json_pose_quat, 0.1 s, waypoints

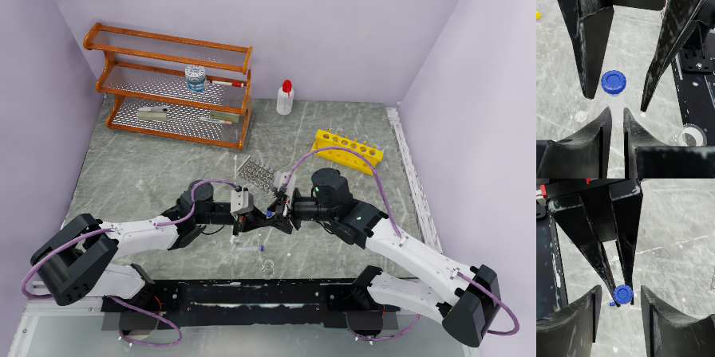R 166 -31 194, 21 89 -41, 97 -24 -3, 35. L 168 -28 151, 2 -99 -11, -100 -2 1, 10. Camera -172 18 948, 51 -5 -86, -1 -100 6
{"right": {"position": [0.166, -0.031, 0.194], "rotation": [0.345, -0.666, -0.511, -0.419], "gripper": 0.035}, "left": {"position": [0.168, -0.028, 0.151], "rotation": [0.471, 0.533, -0.518, 0.475], "gripper": 0.010}}

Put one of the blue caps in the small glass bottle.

{"right": {"position": [0.170, -0.029, 0.205], "rotation": [0.346, -0.657, -0.511, -0.433], "gripper": 0.000}, "left": {"rotation": [0.470, 0.535, -0.520, 0.473], "gripper": 0.000}}
